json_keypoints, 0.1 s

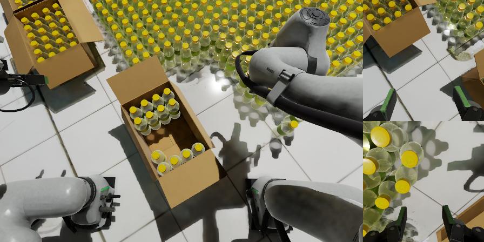R 418 -303 226, 1 8 -100, -95 30 1, 60. L 349 446 403, 48 1 -88, 1 -100 0, 91. Camera 59 -45 929, 28 4 -96, 1 -100 -4
{"right": {"points": [416.6, -312.2, 345.4, 455.7, -314.9, 225.2, 379.6, -291.0, 226.4]}, "left": {"points": [290.8, 444.7, 507.8, 349.4, 390.2, 402.6, 348.1, 500.9, 402.7]}}

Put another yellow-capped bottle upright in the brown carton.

{"right": {"points": [441.1, -324.7, 338.8, 478.2, -335.2, 218.3, 403.5, -306.4, 219.4]}}
